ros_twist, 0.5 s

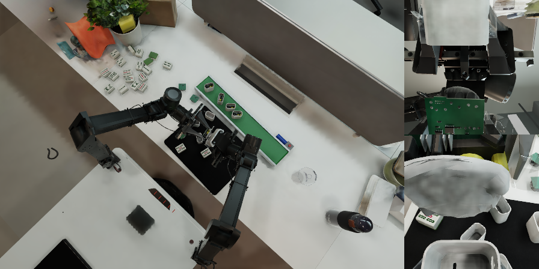R 377 -15 165, -13 84 -53, 99 15 0, 46. L 373 17 244, 11 -98 -16, 99 11 1, 38. Camera 208 -118 1071, 18 16 -97, 68 -74 0

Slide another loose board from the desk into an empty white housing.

right_twist: {linear: {x: 0.000, y: 0.020, z: 0.009}, angular: {x: -0.02, y: -0.05, z: 0.04}}
right_gripper: {position: 0.035}
left_twist: {linear: {x: -0.002, y: -0.016, z: -0.010}, angular: {x: 0.01, y: 0.00, z: -0.02}}
left_gripper: {position: 0.026}
